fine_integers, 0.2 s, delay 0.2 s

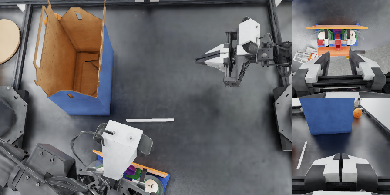R 144 -139 119, 12 91 -40, 99 -14 0, 0. L -183 59 224, 13 -5 -99, -29 -96 1, 44. Camera -173 -7 781, 30 2 -95, 0 -100 -2
14361,-13923,11948,-16263,-14121,-10618,0,-18269,5895,22374,30663,-4601,2150,4356

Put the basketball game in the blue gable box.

14361,-13923,11949,-16260,-14135,-10640,0,-18546,6168,21123,30767,-4675,2145,4420
